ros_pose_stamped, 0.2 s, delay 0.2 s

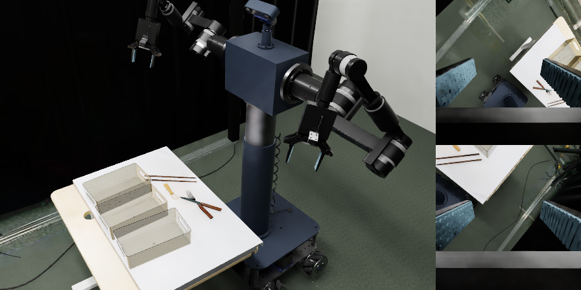R 353 -502 447, 30 -1 -96, 59 -78 19, 84. L 349 498 451, 30 0 -95, 63 -75 20, 84. Base. Camera 1230 1201 1280, -51 -65 -56, -79 61 0
right_pose: {position: {x: 0.3529, y: -0.5016, z: 0.4472}, orientation: {x: 0.934, y: 0.325, z: 0.140, w: 0.053}}
right_gripper: {position: 0.0844}
left_pose: {position: {x: 0.3492, y: 0.4977, z: 0.4510}, orientation: {x: 0.924, y: 0.350, z: 0.141, w: 0.055}}
left_gripper: {position: 0.0844}
base: {forward: 0.0000, left: 0.0000, turn_left: 0.000}

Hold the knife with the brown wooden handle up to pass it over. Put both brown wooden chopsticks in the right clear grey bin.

right_pose: {position: {x: 0.3532, y: -0.5017, z: 0.4474}, orientation: {x: 0.934, y: 0.325, z: 0.141, w: 0.053}}
base: {forward: 0.0192, left: 0.0008, turn_left: 0.001}
